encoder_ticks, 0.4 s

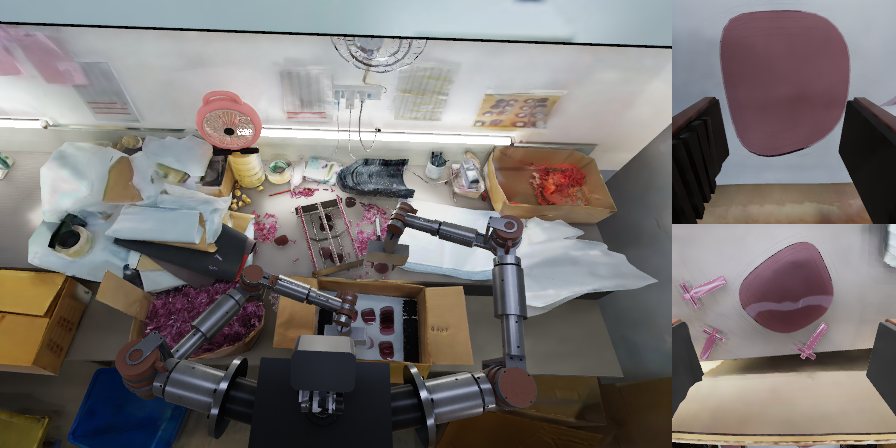R joints 6 72 -17 -73 101 75 69, 465 -196 211, 0 1 -100, -9 -100 -1, 72. L joints 15 109 12 -70 103 -71 79, 201 -72 81, 0 -11 -99, -5 -99 11, 49. Camera -94 -12 1430, 52 0 -86, 4 -100 2
2114,2862,1857,1219,3196,2906,2837,72,2216,3284,2185,1248,3217,1241,2943,49

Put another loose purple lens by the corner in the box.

2103,2863,1854,1220,3189,2894,2839,72,2216,3284,2185,1248,3217,1241,2943,46
